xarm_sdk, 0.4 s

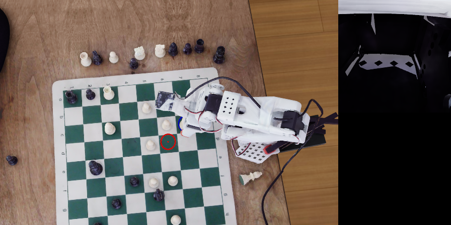R 109 -49 41, 22 -13 -97, 42 91 -3, 29. Camera 197 206 1074, -5 -26 -96, -98 19 0
arm.set_servo_cartesian([109.0, -48.9, 41.2, -178.2, 14.9, 155.6])
arm.set_gripper_position(217)

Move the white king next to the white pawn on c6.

arm.set_servo_cartesian([106.3, -51.4, 63.8, -177.9, 13.9, 155.5])
arm.set_gripper_position(225)
